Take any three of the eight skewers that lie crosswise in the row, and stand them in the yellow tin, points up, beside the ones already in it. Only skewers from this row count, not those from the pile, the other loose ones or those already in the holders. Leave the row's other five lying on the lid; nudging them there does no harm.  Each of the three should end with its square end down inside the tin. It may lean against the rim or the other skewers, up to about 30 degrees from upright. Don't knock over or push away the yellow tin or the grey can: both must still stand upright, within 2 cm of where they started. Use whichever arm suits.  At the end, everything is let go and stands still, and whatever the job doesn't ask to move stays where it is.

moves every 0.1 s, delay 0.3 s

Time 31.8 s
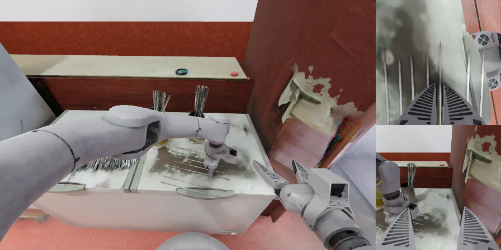C541 R570609329499536593600500500119e550558167 L526677356499600501472501404011e469547316 E500542

hold
hold
L499501499500500500494
L499501499500500500494
hold
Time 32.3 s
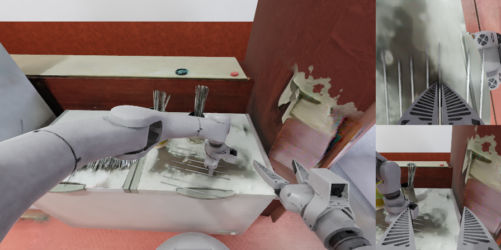C541 R570609329499536593600500500119e550558167 L526677357499600501472500404006e470547316 E500542

hold
hold
hold
hold
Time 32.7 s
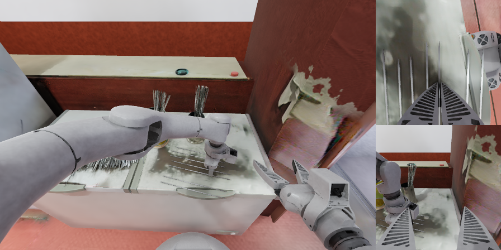C541 R570609329499536593600500500119e550558167 L527677356499600501472501404003e467546317 E500542

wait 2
L500483505501497497497
L501465511503494494497
L498454519504492492497
L495455521504492491497
L493456522504492491497
L492457522504491491497
L491457522504491490497
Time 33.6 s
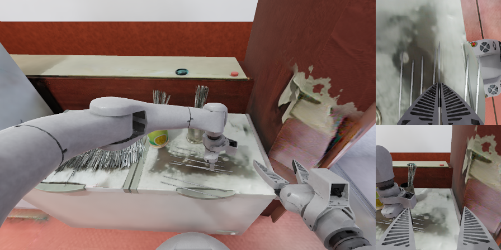C541 R570609329499536593600500500119e550558167 L528660362511599506482508402003e453542320 E500542

L490458522504491490497
L488460521504490490497
L487461520503490490497
L485463519503490490497
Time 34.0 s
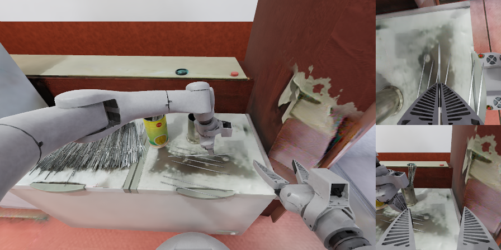C541 R570609329499536593600500500119e550558167 L526642371524596514495516401003e438540320 E500542

L484463520504490489497
L482464519504490489497
L480466518503490489497
L479467518503491490497
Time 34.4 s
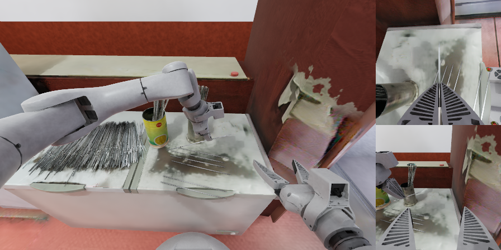C541 R570609329499536593600500500119e550558167 L522627378535591522509520403003e425541317 E500542

L478468518504490490497
L478468517504490489497
L477471514503491489497
L475472514503491489497
